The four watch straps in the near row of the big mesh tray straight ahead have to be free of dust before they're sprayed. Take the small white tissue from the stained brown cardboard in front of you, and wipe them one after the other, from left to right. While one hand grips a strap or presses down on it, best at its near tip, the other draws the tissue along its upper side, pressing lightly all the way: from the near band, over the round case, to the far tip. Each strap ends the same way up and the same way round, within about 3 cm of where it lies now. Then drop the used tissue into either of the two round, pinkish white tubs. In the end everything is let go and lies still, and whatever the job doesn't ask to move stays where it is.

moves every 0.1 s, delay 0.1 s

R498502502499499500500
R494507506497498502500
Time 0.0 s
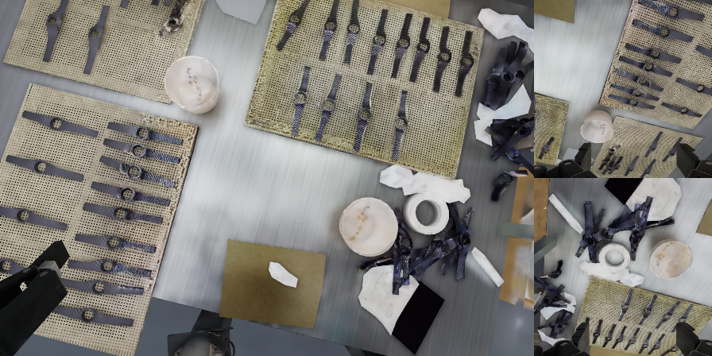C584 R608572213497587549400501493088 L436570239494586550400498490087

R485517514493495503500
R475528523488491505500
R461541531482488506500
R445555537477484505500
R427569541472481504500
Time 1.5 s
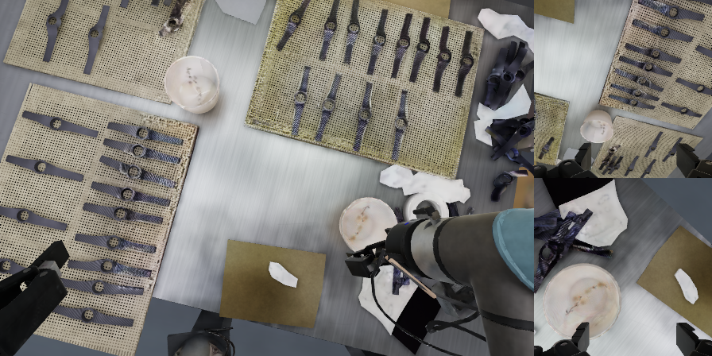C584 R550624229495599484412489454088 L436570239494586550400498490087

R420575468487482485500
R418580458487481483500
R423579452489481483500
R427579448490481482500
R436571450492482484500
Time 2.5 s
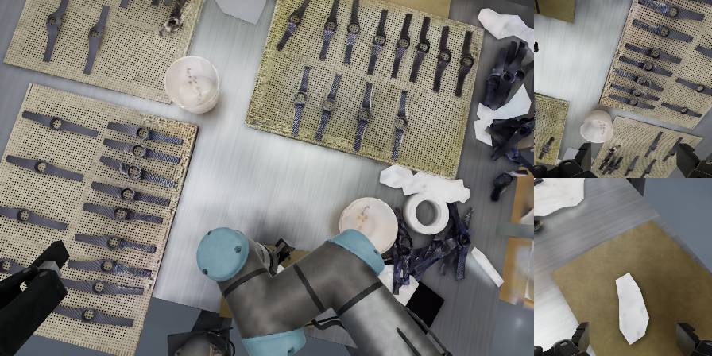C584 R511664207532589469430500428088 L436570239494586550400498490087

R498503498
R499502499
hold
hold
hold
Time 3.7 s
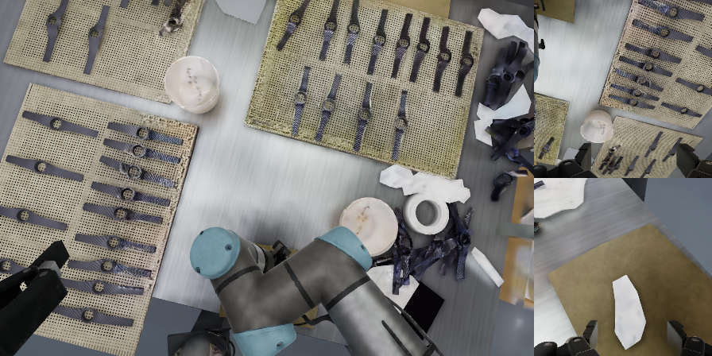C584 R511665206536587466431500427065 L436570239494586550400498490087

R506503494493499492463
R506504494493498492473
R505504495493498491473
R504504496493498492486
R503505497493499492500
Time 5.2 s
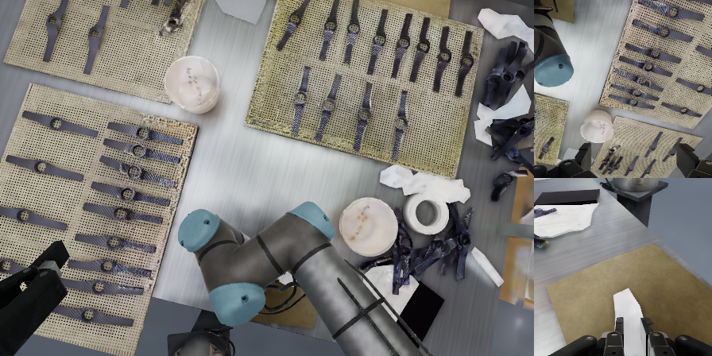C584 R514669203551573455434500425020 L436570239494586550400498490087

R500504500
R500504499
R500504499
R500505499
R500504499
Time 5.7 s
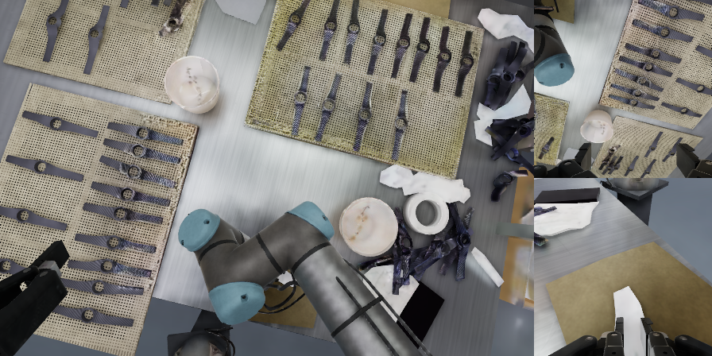C584 R513670203551573455434500425020 L436570239494586550400498490087

R500504499
R500504499
R500504499
R500504499
R500503499
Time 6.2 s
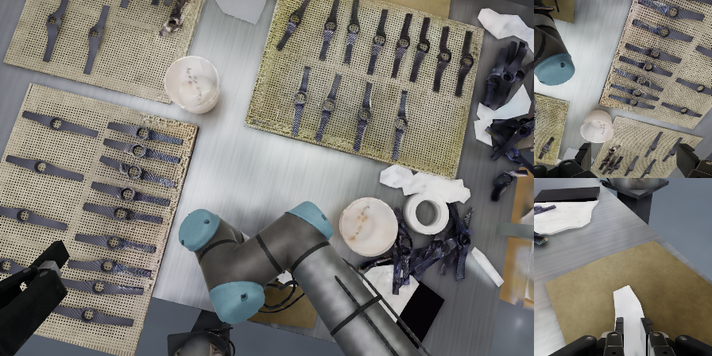C584 R513671203551573455434500425020 L436570239494586550400498490087

R500503499
R500502499
R500502499
R500502499
R500502499
R500502499
R500502499
R500502499
R500502499
R500502499
R500502499
R500502499
R500499499
R500496499
R500495499
R501495499
R500495500500500501537
R500496500500500501537
R500497500500500501537
R500498500500500501537
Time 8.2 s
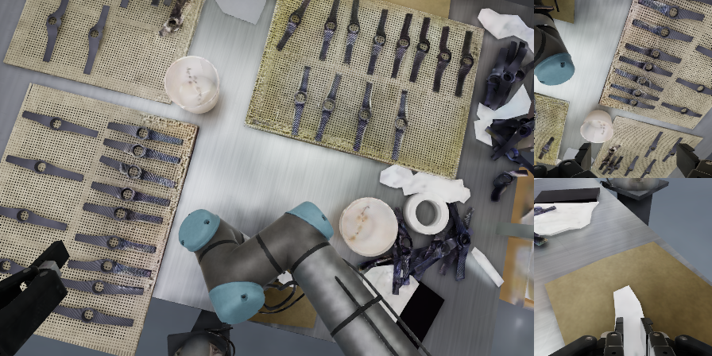C584 R514670203551573455434500425028 L436570239494586550400498490087

R500498500500501500522
R500498500500501500507
hold
hold
hold
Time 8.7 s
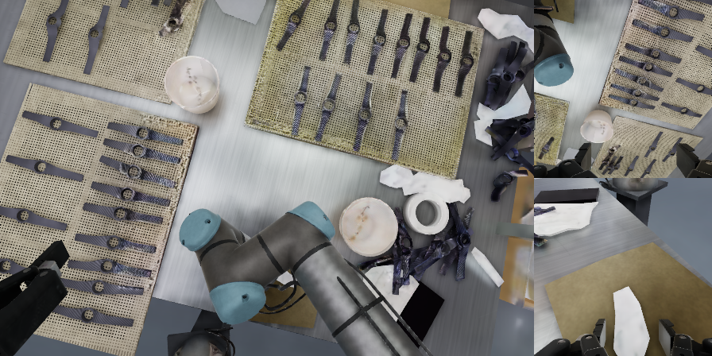C584 R514670203551573454433500425058 L436570239494586550400498490087

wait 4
R500504500
R500506500
R500508500
R500510499
R501510499
R501508498
R501506498500499500460
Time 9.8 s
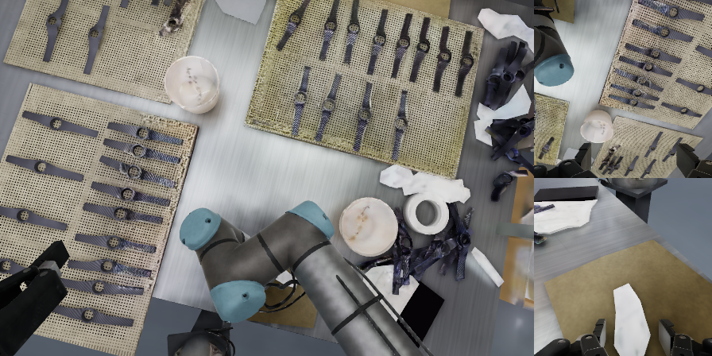C584 R513671204551573455433500426058 L436570239494586550400498490087

R501505498500499500460
R501504499500499500460
R501503499
R501502499499500500460
R500501499499500500463
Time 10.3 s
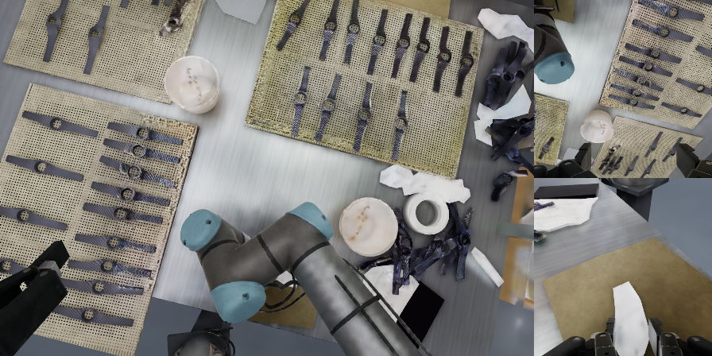C584 R513672203551574455434500425038 L436570239494586550400498490087

R500501499499500500463
R500500500500500500463
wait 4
R500496500
R500492500
R500486500
R500480500
R499475501
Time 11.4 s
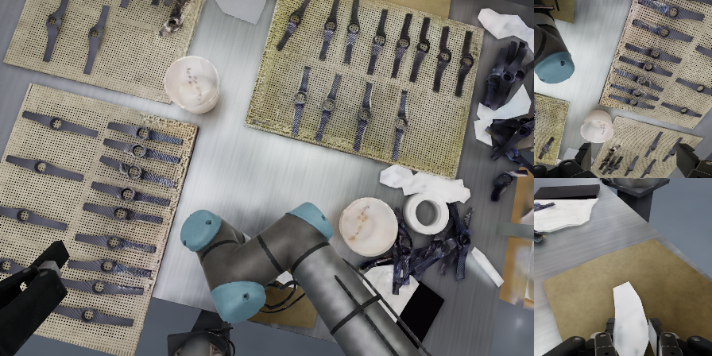C584 R514672203551573455434500425038 L436570239494586550400498490087

R499477502
R499482502
R499487502
R499491501
R499494502
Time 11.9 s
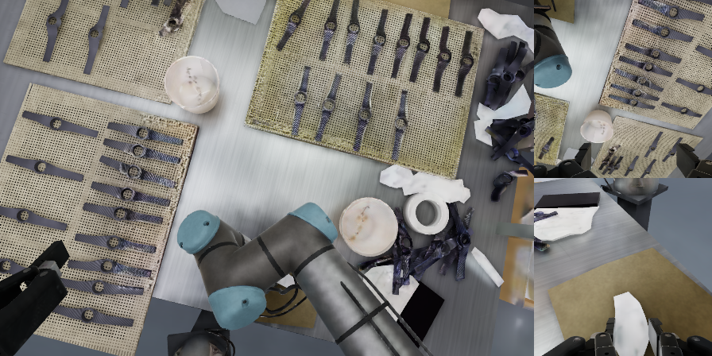C584 R514667203551573455434500425038 L436570239494586550400498490087

R499495501
R499497501
hold
hold
hold
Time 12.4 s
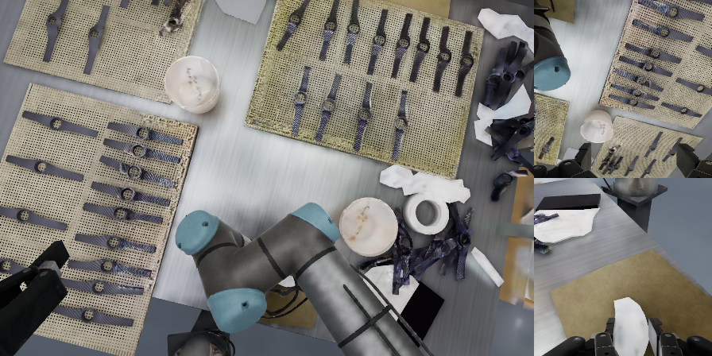C584 R514665203551574455434500425038 L436570239494586550400498490087

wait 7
R498502509501502500490
R494503536507508502490
R488504578515517505490
R486502628525528509490
R489501614523525508490
R496497649529532510490
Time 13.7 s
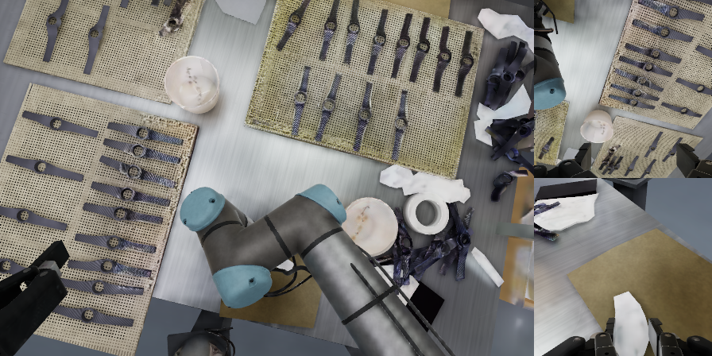C584 R511666219543580458425505434037 L436570239494586550400498490087

R500496614522525507490
R511489650529532509490
R512490616522525507490
R527482651529533510490
R524484617522526508490
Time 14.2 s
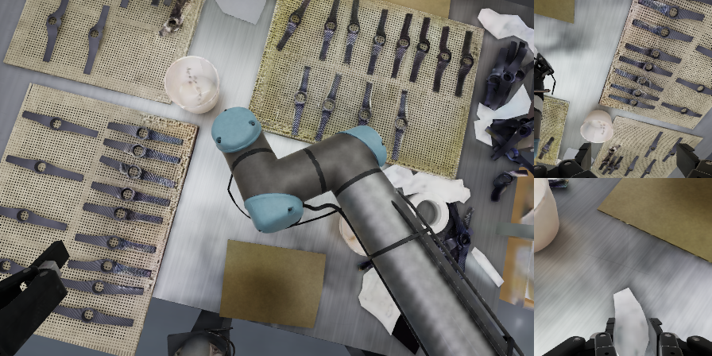C584 R512665258525592471409512461037 L436570239494586550400498490087

R542475646528533510490
R535479612521525507490
R552471632526530509490
R542477599520523507490
R555471609522526508490
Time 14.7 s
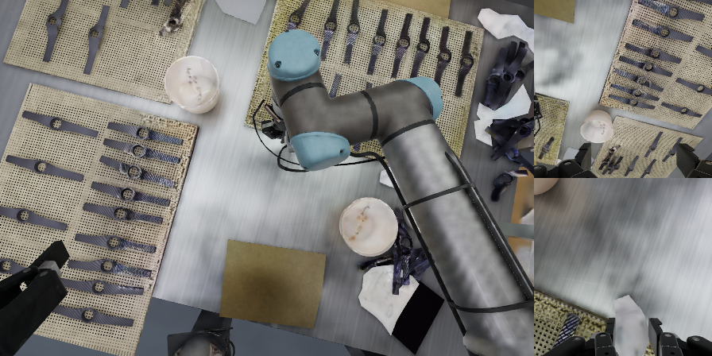C584 R522659296510599490401510493037 L436570239494586550400498490087

R559469604522526508490
R554471589519522507490
R541478565514516505490
R527485540509510503490
R515491521505505501490
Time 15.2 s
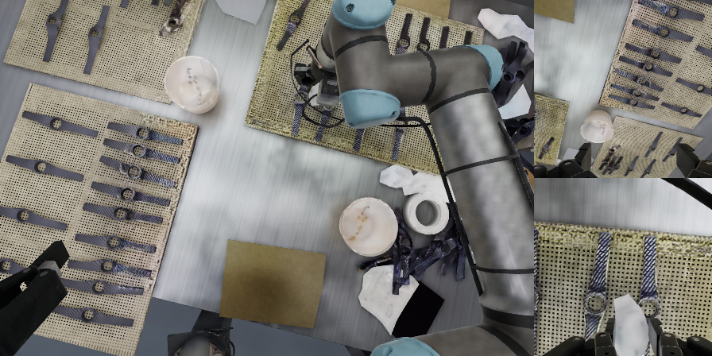C584 R538651324503600509402501517037 L436570239494586550400498490087

R507495511502503501490
R503497505
R502498503
hold
hold
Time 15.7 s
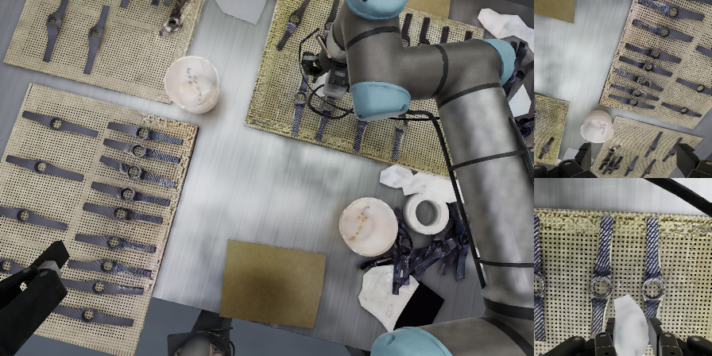C584 R540650328502599512402500521037 L436570239494586550400498490087

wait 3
L502501504
L507505515
L515510531501502500500
L526519551501503500500
L538529571502505500500
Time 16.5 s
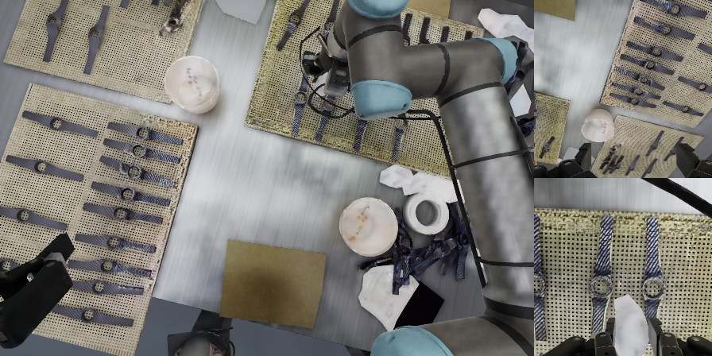C584 R540650328502599511402500521037 L438571243494586551400499491087

L551540587502506500500
L565553599503507500500
L554545579502506500500
L564555582502506500500
L574567583502507500500
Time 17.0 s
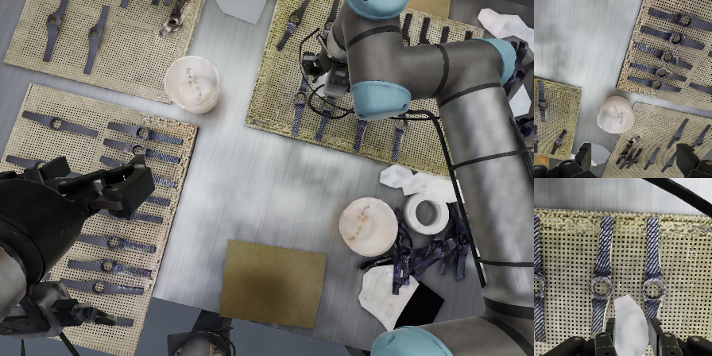C584 R540650328502599511402500521037 L453582267497585553400499497087

L561556566502506500500
L574570569503507500500
L584582567503507500500
L569568552502506500500
L579581551503507500500
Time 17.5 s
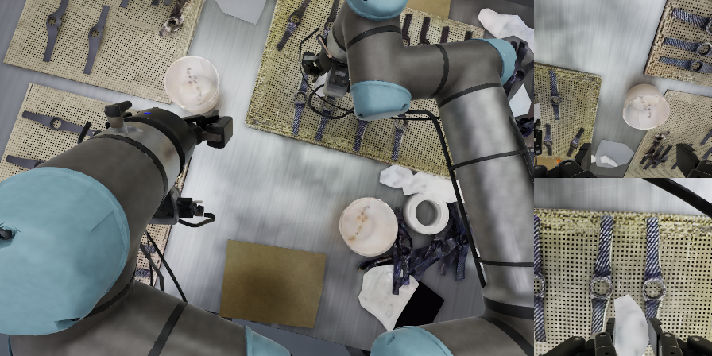C584 R540650328502599511402500521037 L474601289501584555400499504087

L585592545503507500500
L568575534502506500500
L575586529502507499500
L576592522502507499500
L580600516503508499500
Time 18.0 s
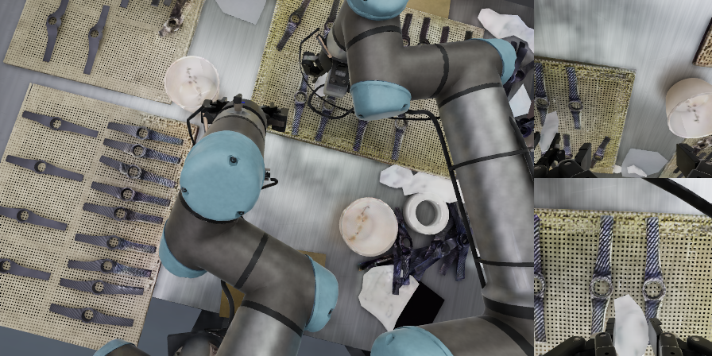C584 R540650328502599511402500521037 L496625302505582557401499510087

L563580510502506499500
L559579504502506499500
L553574499502505499500
L549571495502505499500
L542563493502504499500
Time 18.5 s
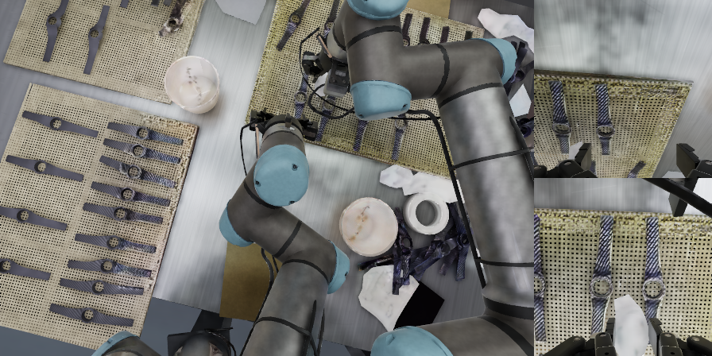C584 R540650328502599511402500521037 L516650305510581558401500517087

L532549493501503500500
L520532495
L512519497
L506510498
L503505499
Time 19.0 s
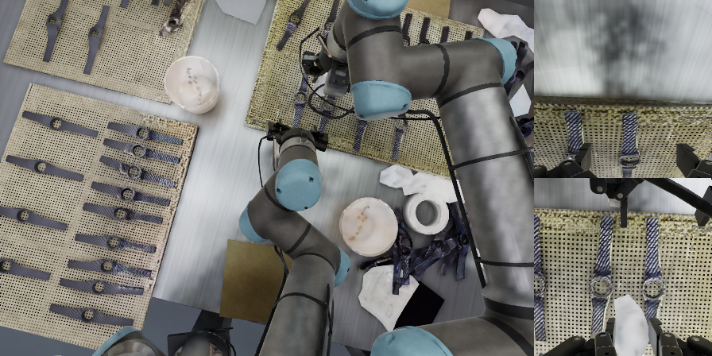C584 R540650328502599511402500521037 L525663303512580559402500520087

L501503499
L501502500
hold
hold
hold
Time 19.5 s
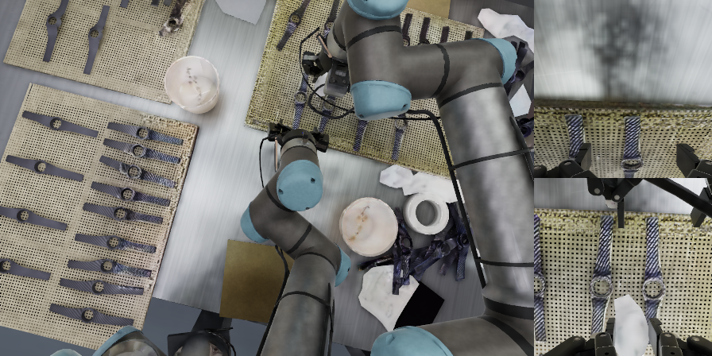C584 R540650328502599511402500521037 L526664303512580559402500520087

hold
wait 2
R495503497502500499490 L499503500501500499460
R491506495504500499490 L499506500501500499460
R487509493506500498490 L499510499500500500460
R484511491507500498490 L498513499
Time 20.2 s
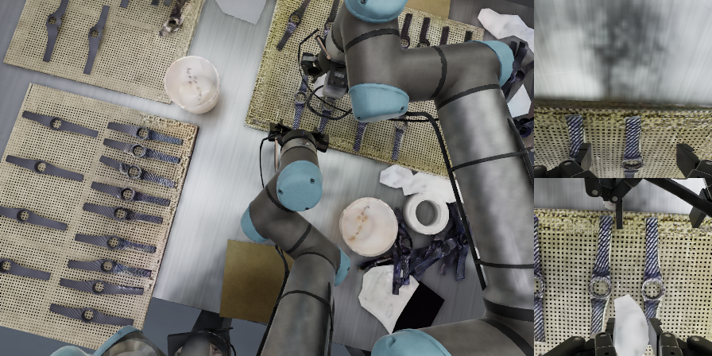C584 R540650328503599513402500521037 L526665303512580559402500520082

R482512490508500498490 L498514499500500500460
R486510492506500499490 L499511499500500500475
R485509492506499499490 L499510499500500500489
R484508492505499499490 L499509499500500500489
R482508491505499499490 L499509499500500500495
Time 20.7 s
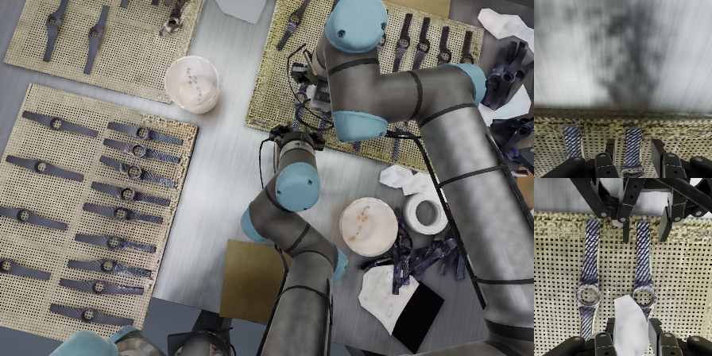C584 R535653325504598520402500521037 L526668303512580559402500520039

R484507492504500499490 L499507499
R486507489501500500490 L499507499
R487508486498500500490 L499506500
R489508485496500501490 L499506500
R491508482492500502490 L499505500
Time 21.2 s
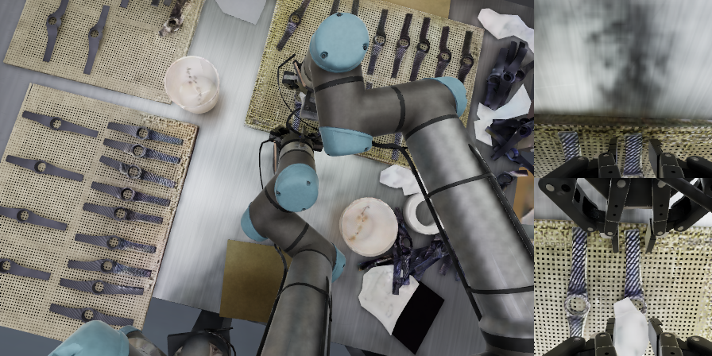C584 R530656323505597522402500521037 L526670303512579559402500520036

R492509479489499502490 L499504500
R494508480488499502490 L499504500
R495507480487499503490 L499503500
R496509480486500503490 L499502499
R497508481486500503490
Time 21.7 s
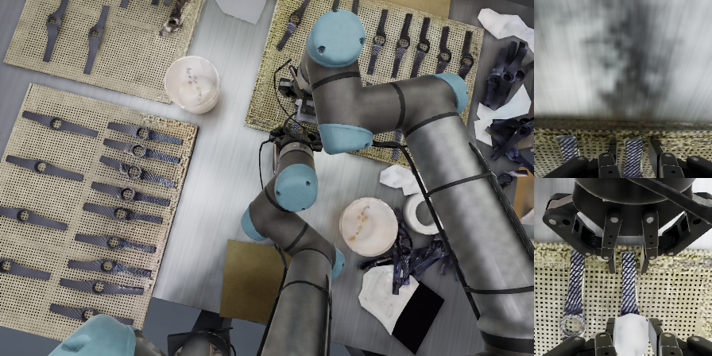C584 R528657317503599512402500520037 L526671303512579559402500520036

R498506482489500502490 L499501499500500500463
R498504484492500501490 L499501499500500500463
R498503485494500501490 L499500500500500500463
R498502486496500501490
R498501489 L499498499499500500474
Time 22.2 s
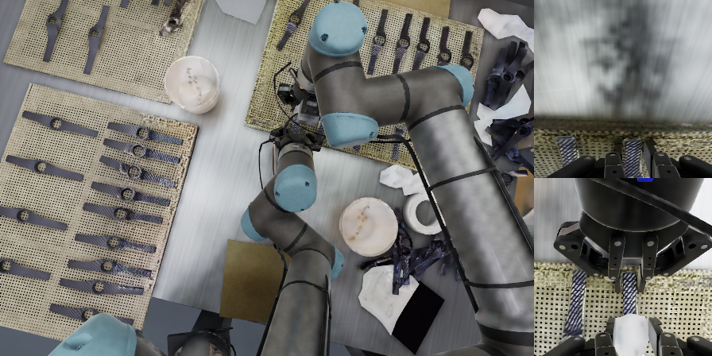C584 R527658312501600502402500520037 L526671303512579560402500520021

R498499490 L499498499499501500483
R499497491 L499498499499500500483
R499497491 L500498500500500500483
R498496492
R498496493
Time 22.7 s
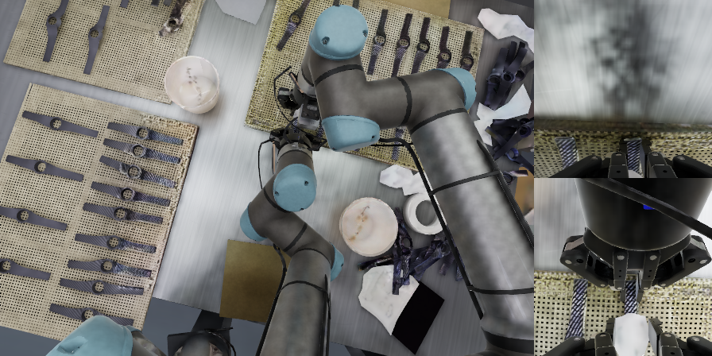C584 R527658309500600500402500520037 L525671303512580559402500520017

R498497493
R498497494
R499498495
R499497496
R499497496
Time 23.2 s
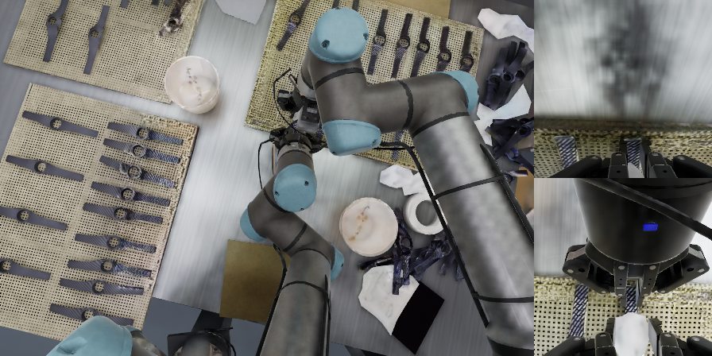C584 R527657307500600500402500520037 L525671303512580559402500520017

R499497497
R499497497
R499497497 L500500500
R499497497
R499497496 L500499500
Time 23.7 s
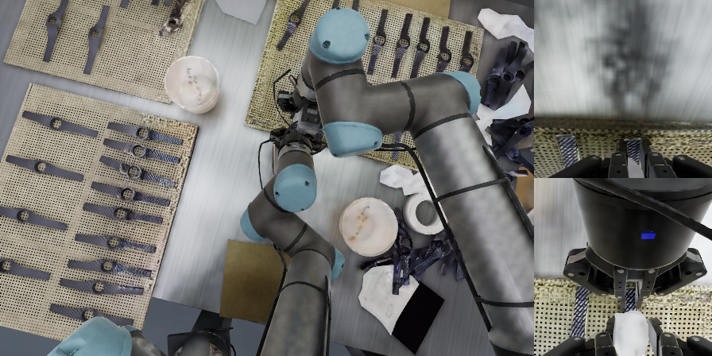C584 R527656306500600500402500520037 L525671303512579559402500520017

R499497496
R499497496
R499498496
R499498496
R499498497
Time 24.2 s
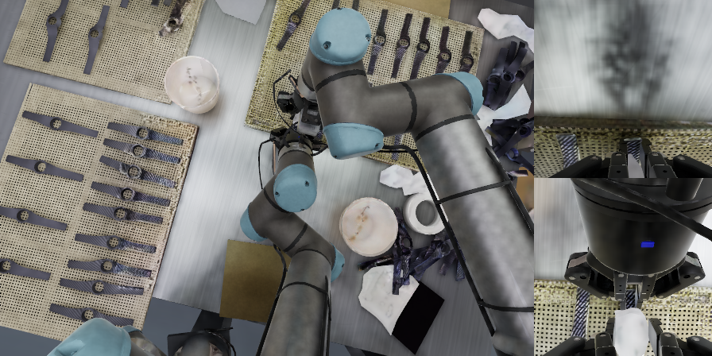C584 R526655305500600500402500520037 L525671303512579560402500520017

R499498498
R499499498
hold
hold
hold
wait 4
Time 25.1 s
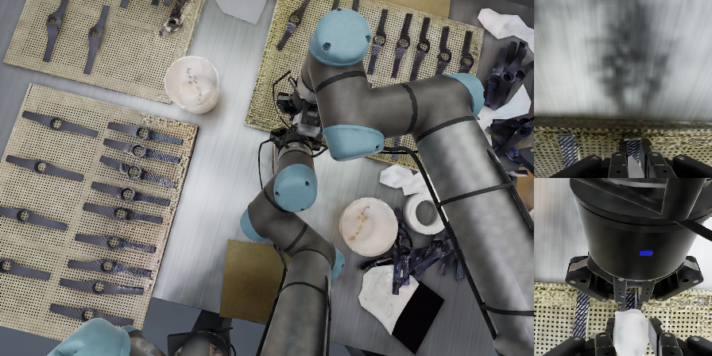C584 R526655305500600500402500520037 L525671303512579559402500520017

R500503503
R501507505
R502510510
R503513515
R503514516
R504516516
R503518515
R503518513
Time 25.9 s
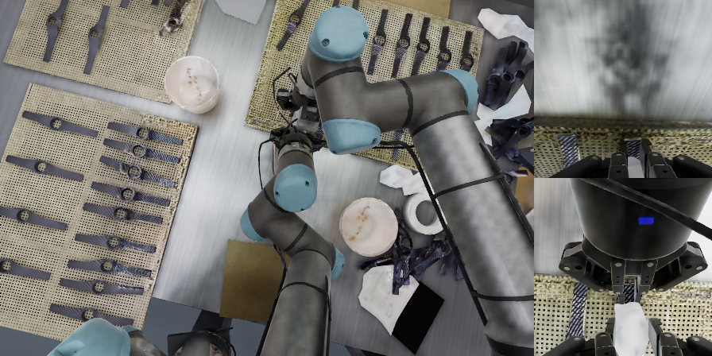C584 R527657308500600500402500520037 L525671303512579559402500520016

R503521510
R502523508
R502522505
R501523504
R501524504
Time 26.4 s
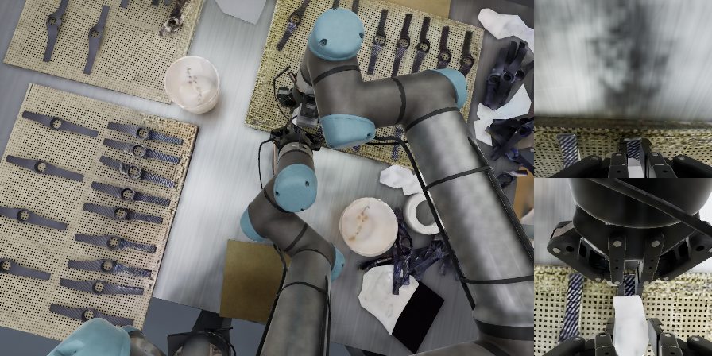C584 R527662311500600500402500520037 L526671303512579559402500520016

R502521506500500499490
R502518506501500499490
R503514509
R503509511503500499490
R503506513503500499490
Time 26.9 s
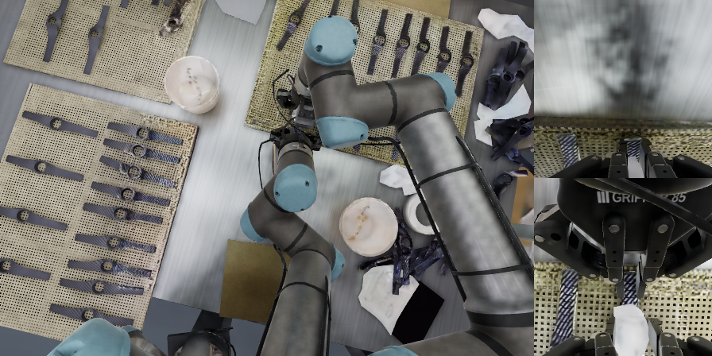C584 R527667313500600501402500520037 L525671303512579559402500520016

R504504515503500499490
R504502516504500499490
R504500518504500499490
R504499519505500499490
R505498521505500499490
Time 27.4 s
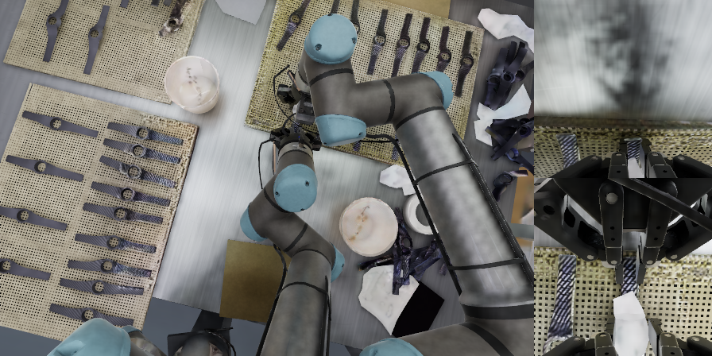C584 R528667317501600505402500520037 L525671303512579559402500520016

R505499522505500499490
R506500524506500499490
R505501524505500499490
R506502525506500498490
R506503525506500498490
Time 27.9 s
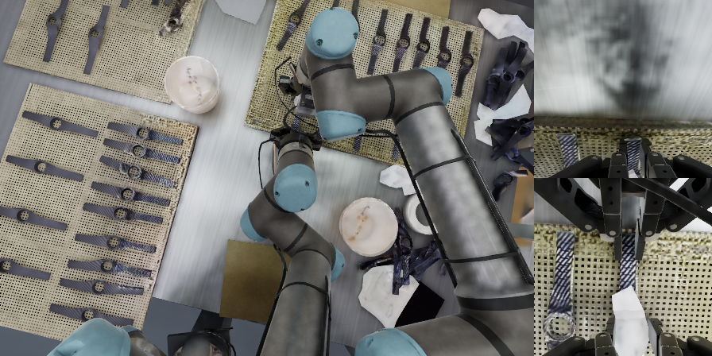C584 R529666324502599511402500520037 L525670303512579559402500520016

R506503525506500498490
R506504524506499499490
R506505523505498499490
R507507522505497499490
R507508521505496499490
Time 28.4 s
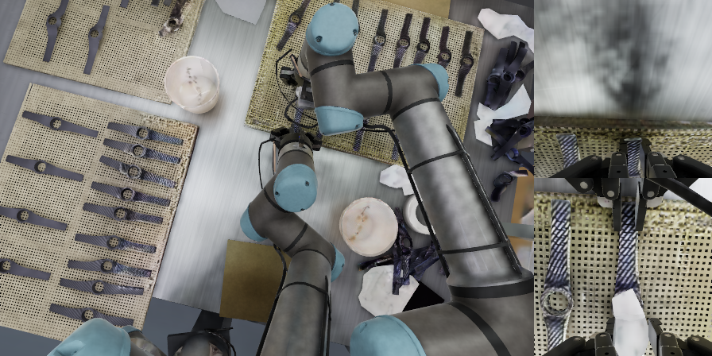C584 R530666331503598517402500519037 L526671303512579559402500520016

R507508522505496499490
R507507523505495499490
R506506524506495499490
R507505524506495499490
R507505524506495499490
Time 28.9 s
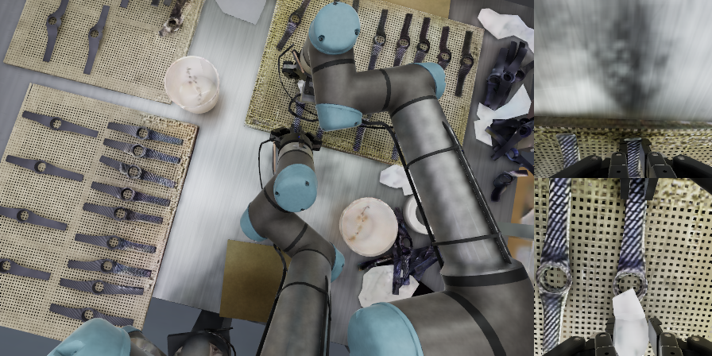C584 R532667337503597523401499515037 L525671303512579559402500520016

R507504524506495499490
R507504525506495499490
R507504525506495499490
R506504520505496499490
R506504520504496499490
